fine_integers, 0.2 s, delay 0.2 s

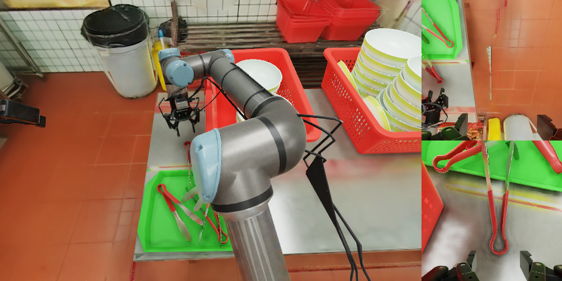R 628 69 69, -36 -11 -93, -25 97 -2, 61. L 374 364 424, 49 -1 -87, 0 100 -1, 88. Camera 77 -17 745, 60 -2 -80, -3 -100 0
62761,6852,6900,3486,-27375,934,6071,37407,36351,42398,-10,26293,-93,8758

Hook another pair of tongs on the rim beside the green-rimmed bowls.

60403,6683,1662,3532,-27286,732,6088,37409,36354,42403,-10,26292,-91,8760
